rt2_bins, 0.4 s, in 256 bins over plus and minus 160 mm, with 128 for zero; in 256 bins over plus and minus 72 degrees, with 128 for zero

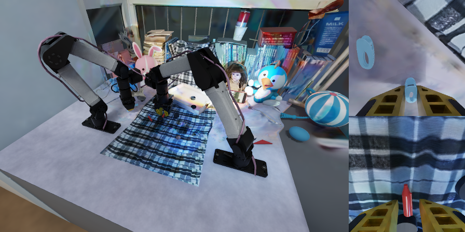R 172 59 17, -1 0 -100, 3 -100 0, 24. L 153 261 17, 1 -1 -100, -68 -73 0, 12. Camera -417 -215 532, 73 26 -63, 33 -94 -1

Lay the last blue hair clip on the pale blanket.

0 128 128 128 128 128 128 192 128 128 128 127 128 128 255
